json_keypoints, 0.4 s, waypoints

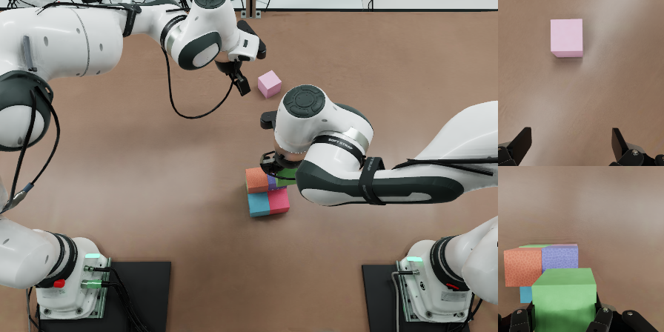R 223 -89 198, 2 -2 -100, 16 -99 2, 59. L 523 54 167, 8 -13 -99, -84 -54 0, 89. Camera -86 7 1022, 36 1 -93, 1 -100 0
{"right": {"points": [220.4, -86.8, 317.6, 216.8, -50.2, 196.8, 229.1, -127.8, 198.5]}, "left": {"points": [514.0, 69.4, 285.5, 477.4, 25.2, 166.8, 569.6, 83.6, 166.8]}}

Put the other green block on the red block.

{"right": {"points": [168.5, -80.8, 301.7, 165.7, -61.8, 181.7, 171.9, -99.6, 181.7]}, "left": {"points": [570.9, 8.6, 263.2, 540.3, -44.6, 146.5, 631.3, 15.8, 146.2]}}
